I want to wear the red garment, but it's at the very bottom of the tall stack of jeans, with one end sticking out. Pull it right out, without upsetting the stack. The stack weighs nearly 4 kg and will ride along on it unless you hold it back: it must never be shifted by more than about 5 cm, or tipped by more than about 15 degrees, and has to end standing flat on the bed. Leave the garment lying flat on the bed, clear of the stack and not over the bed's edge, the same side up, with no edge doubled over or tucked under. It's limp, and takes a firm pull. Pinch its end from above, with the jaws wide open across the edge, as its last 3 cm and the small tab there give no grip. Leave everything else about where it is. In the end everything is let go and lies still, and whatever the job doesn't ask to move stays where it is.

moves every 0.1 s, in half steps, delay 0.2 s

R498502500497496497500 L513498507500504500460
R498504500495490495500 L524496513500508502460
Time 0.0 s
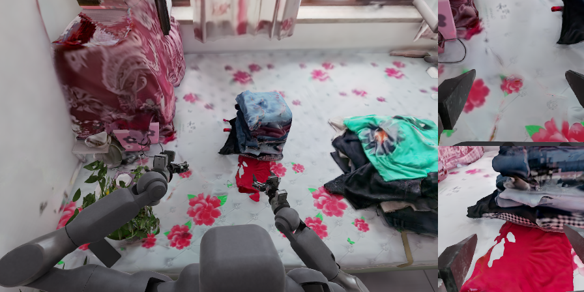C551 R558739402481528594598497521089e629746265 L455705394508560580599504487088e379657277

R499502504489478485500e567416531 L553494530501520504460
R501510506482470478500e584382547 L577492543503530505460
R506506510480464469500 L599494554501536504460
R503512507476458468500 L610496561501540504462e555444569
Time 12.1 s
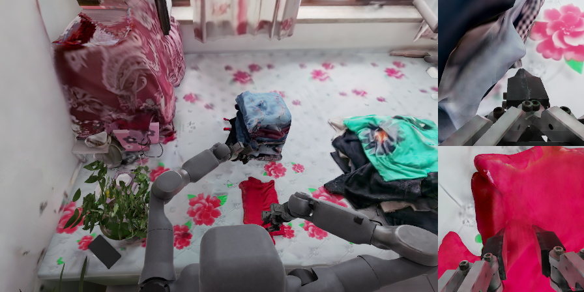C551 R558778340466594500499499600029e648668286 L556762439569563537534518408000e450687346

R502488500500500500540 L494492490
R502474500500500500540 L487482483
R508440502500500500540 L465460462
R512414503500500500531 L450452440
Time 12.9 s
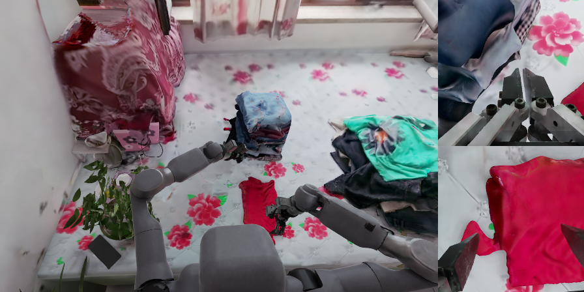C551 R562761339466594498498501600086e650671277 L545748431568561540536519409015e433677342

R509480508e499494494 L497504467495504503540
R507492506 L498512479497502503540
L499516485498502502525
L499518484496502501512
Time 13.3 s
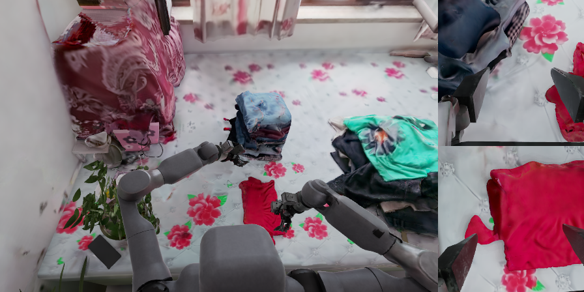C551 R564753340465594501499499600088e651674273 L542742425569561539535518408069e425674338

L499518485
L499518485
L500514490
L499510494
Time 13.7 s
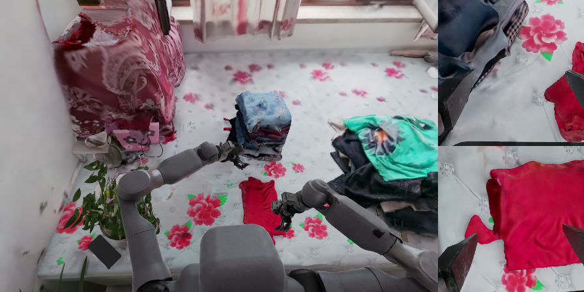C551 R564753340465594501499499600088e651674272 L542743425569562538535518408088e425674338

L499508496
L498504498
hold
hold
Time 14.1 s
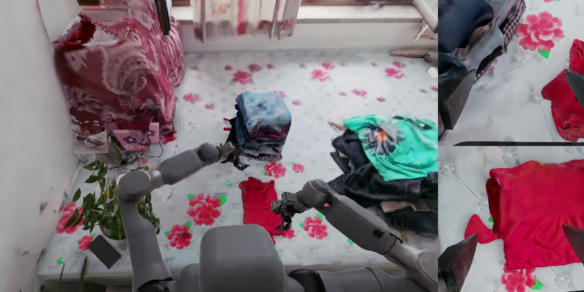C551 R564753340465594501499499600088e651674272 L542744424569562537534517408088e425674338

hold
hold
hold
hold
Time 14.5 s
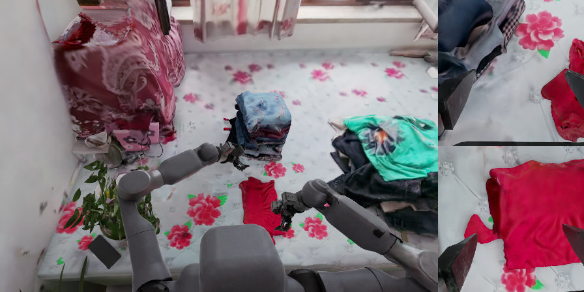C551 R564753341465594501499499600088e651674272 L542744424569562537534517408088e425674338

hold
hold
hold
hold
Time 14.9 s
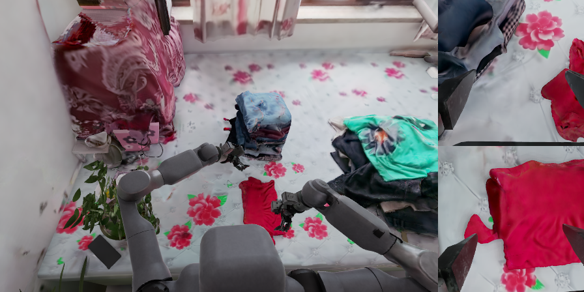C551 R564753341465594501499499600088e651674272 L542744424569562537534517408088e425674338

hold
hold
hold
hold
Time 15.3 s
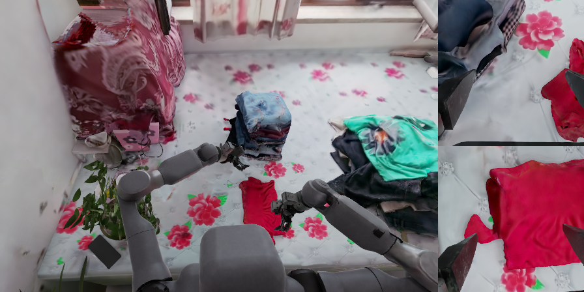C551 R564753341465594501499499600088e651674272 L542744424569562537534517408088e425674338

done
